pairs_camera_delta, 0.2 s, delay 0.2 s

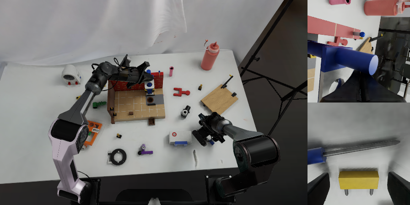R 284 140 948, 21 28 93, -57 -74 36, 73. L -16 -113 844, 78 1 63, 54 -51 -67, 0. Camera 940, -1 -42 -91

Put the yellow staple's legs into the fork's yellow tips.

R: position x=+2 y=+0 z=+5 rotation rx=+0.1 ry=+0.2 rz=-0.6 grip=-40 | L: position x=+0 y=+0 z=+0 rotation rx=+0.1 ry=+0.0 rz=+0.0
